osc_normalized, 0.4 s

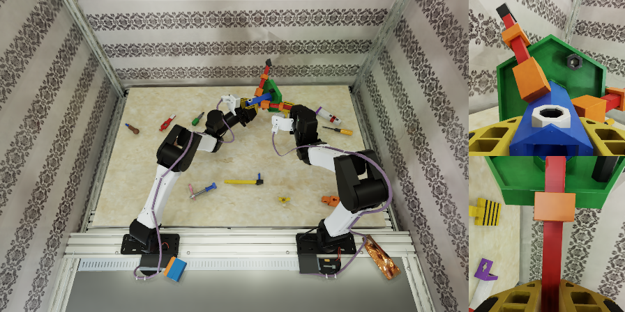R 467 -232 179, 96 -1 -27, 27 7 96, 12. L 522 -66 149, 54 -82 19, -83 -49 26, 38. Camera -173 -11 966, 49 2 -87, 0 -100 -2

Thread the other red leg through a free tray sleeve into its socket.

[0.000, 0.014, -0.004, 0.000, 0.000, 0.000, 0.86, 0.000, 0.000, 0.000, 0.000, 0.000, 0.000, 1.00]
